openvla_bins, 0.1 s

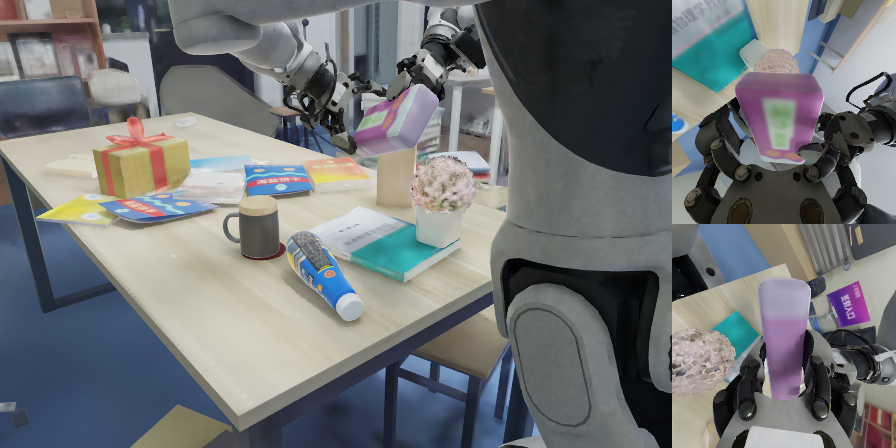R 125 -208 916, -45 78 -43, -75 -59 -29, 48. L 71 -186 980, 78 55 30, 52 -84 18, 119. Camera 466, -1 -92 -39

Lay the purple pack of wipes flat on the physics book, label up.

128 128 128 128 128 128 10 132 130 130 129 128 128 254
